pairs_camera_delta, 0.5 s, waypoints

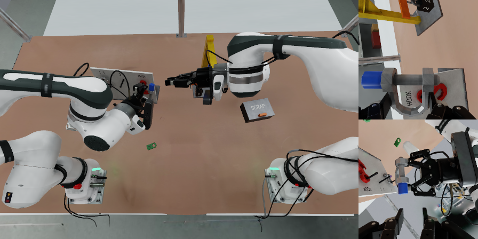R -40 -153 656, -97 4 25, -21 46 -86, 34. L -158 -122 755, 23 -54 81, -17 80 58, 60. Camera 935, -1 -36 -93

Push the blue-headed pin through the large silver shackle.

R: position x=-3 y=-1 z=-2 rotation rx=-0.2 ry=+0.1 rz=+0.0 grip=+1 | L: position x=-57 y=+0 z=+46 rotation rx=+11.6 ry=-23.8 rz=+9.7 grip=-40
